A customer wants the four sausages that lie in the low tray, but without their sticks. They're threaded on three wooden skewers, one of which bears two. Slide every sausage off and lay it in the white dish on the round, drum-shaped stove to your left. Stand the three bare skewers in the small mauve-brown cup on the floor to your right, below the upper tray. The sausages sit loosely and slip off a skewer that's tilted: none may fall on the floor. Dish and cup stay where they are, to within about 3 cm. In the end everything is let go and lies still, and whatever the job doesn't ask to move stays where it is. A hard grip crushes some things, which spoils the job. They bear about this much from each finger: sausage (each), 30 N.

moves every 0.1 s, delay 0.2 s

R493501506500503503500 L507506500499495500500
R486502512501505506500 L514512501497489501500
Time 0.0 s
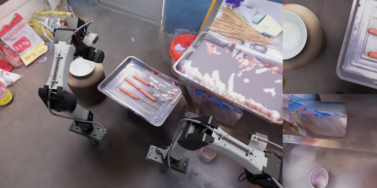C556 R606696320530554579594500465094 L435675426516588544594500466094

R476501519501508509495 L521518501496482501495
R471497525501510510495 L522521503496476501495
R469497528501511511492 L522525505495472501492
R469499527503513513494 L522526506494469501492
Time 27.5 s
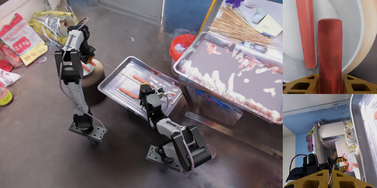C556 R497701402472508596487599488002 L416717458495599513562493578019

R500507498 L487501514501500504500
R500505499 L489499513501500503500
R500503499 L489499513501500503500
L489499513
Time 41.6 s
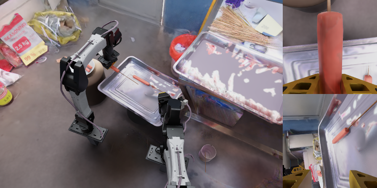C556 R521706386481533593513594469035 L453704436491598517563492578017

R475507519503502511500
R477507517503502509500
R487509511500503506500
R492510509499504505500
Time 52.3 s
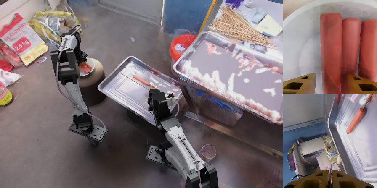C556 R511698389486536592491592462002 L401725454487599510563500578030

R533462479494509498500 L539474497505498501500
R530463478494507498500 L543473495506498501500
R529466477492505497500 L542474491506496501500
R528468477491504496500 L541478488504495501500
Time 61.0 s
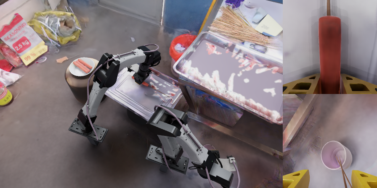C556 R590737315559567544517544412039 L495736432482598508557504582017

R487480526503503506500 L470442509508502493500
R486483526504504506500 L463450505507503495500
R484484526505504506500 L460459503505504497500
R482487527506504507500 L459463502504504498500
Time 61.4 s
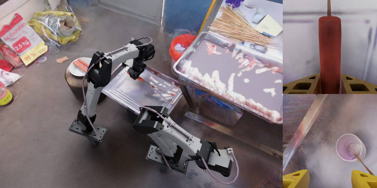C556 R585731325554570547516546413039 L487726435486598510557499582017

R480489528506504508500 L460462503505504498500
R478490528507503508500 L460461502505504497500
R476492527508503509500 L460461501505505497500
R476492527508502508500 L459462500505505498500
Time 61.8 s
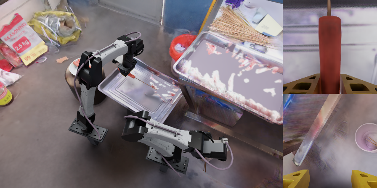C556 R578727335549571551515551416039 L474719436487599511558498582017

R475493527508501509500 L460463499505505498500
R474494527508500509500 L460464499504505498500
R473494525509499510500 L466467499504505498500
R472494524509499510500 L472470498504505498500
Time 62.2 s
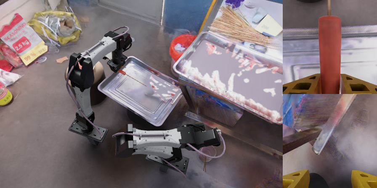C556 R570723346542568560517559421039 L461712437488599513559497581017

R472494524509498510500 L484476496504505499500
R472494524509497509500 L491479496504504499500
R474493523509497509500 L496482495504502499500
R475491523510497509500 L496482496504501499500
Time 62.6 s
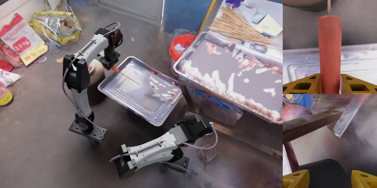C556 R559720357530565570519568429039 L453709438489599513561496579017

R474491522510497510500 L496482496504500499500
R474492522509496510500 L496482496504500498500
R474492522509496511495 L497484498505500498500
R475492521508497511495 L498489500504500499500
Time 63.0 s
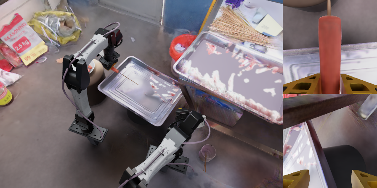C556 R548717366515558580522577440039 L453708437489599513562496578017

R474493521508497511500 L500495500
R475493521507497511500
R475495520506498511500
R476496521506499511500
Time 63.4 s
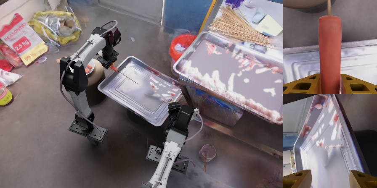C556 R537713375499549587521585453035 L452704436491598517562492578017

R476497521506499511500
R476498520505500511500
R476499520504500511500
R476498520504500511500
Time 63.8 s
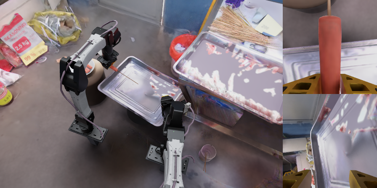C556 R525709383485538591516592464035 L452704436491598517562492578017

R476498520504501511500
R475498519505501510500
R475498519505502510500
R479499518504503509500
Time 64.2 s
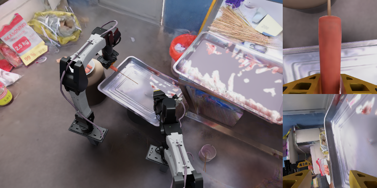C556 R513706390475527593507596474035 L452704436491598517562492578017

R489501513502504506500
R492501511501504505500
R492497510503504505500
R491497510503503505500
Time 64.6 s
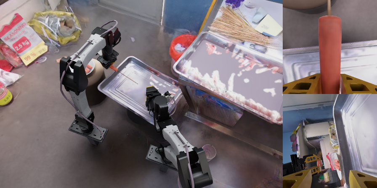C556 R504705396470520593498598479035 L452704436491598517562493578017

R493497508503504504500
R497498507502504502500
R498498506502503502500
R499497506502503502500
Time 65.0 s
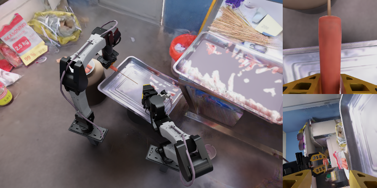C556 R500704399469514594493598483035 L452704437491598517562492578017

R497496505502503502500
R496496505502502502500
R496495506502503502500
R499495505502503501500
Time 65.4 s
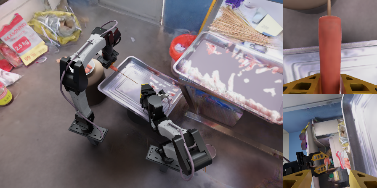C556 R497704400469512594490598484035 L452704437491598517562492578017

R501494505502503501500
R503492504502503501500
R503493504
R503493503
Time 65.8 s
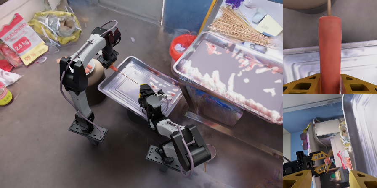C556 R496705400469511595489598485035 L452704437491598517562492578017

R502493503
R502493503
R501493503
R500493503
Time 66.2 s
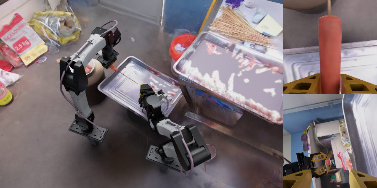C556 R497705401471511595489598485035 L452704437491598517562492578017

R500494502
R500496501
hold
hold
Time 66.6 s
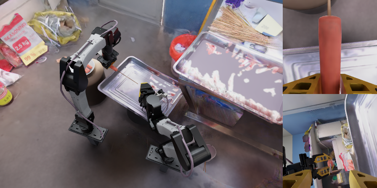C556 R497703401471510595488598486035 L452704437491598517562492578017

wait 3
L505500494
L511501487
L515501483
L514501481
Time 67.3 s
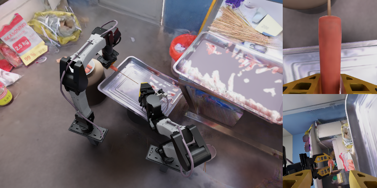C556 R497703401471510595488598486035 L453704436491598517562492578017

L509501482
L505501483
L502500486
L501500487
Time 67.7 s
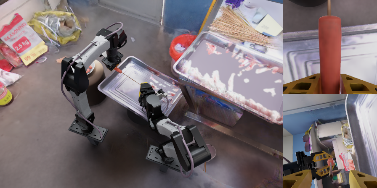C556 R497703401471510595488598486035 L459704433491598517563492577017

L501501487
L502501486
L502500486
L500500488
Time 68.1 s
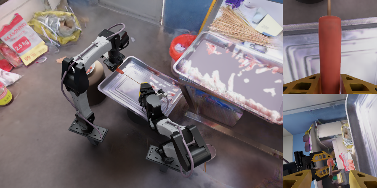C556 R497703401471510595488598486035 L461704431491598517562492578017

R500500500500500500495 L498500490
R500501500500500500495 L497500491
R500500500500500500492 L496500491
R500500500500500500492 L496500491
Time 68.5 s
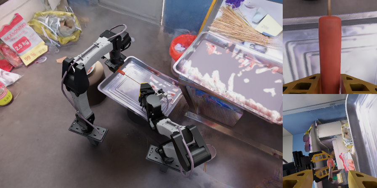C556 R497703401471510595488598486032 L462704430491598517562492578017

R500500500500500500492 L495500492
R500500500500500500492 L495500492
R500500500500500500492 L497500494
R500500500500500500492 L498500496
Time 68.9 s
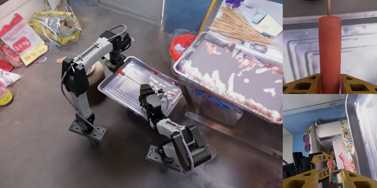C556 R497703401471510595488598486020 L462704429491598517562492578017

R500500500500500500493 L499501498
R500501500500500500495
R500501500500500500495
R500501500500500500495
